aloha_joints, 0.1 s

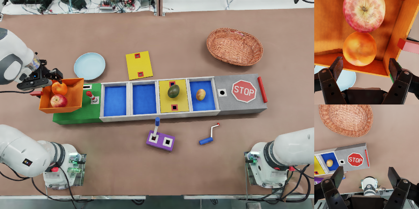R joints 1 0 -6 -87 1 82 4, 529 -562 483, -11 0 -99, -12 -99 1, 85. L joints -31 -40 31 -160 25 123 146, 333 541 220, -1 2 -100, -27 96 2, 78. Camera -80 9 1036, 34 2 -94, -1 -100 -2
[-0.535, -0.690, 0.542, -2.796, 0.432, 2.149, 2.540, 0.91, 0.015, 0.001, -0.105, -1.517, 0.014, 1.431, 0.067, 0.99]

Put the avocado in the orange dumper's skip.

[-0.559, -0.778, 0.418, -2.693, 0.324, 1.960, 2.410, 0.91, 0.015, 0.001, -0.105, -1.517, 0.014, 1.431, 0.067, 1.00]
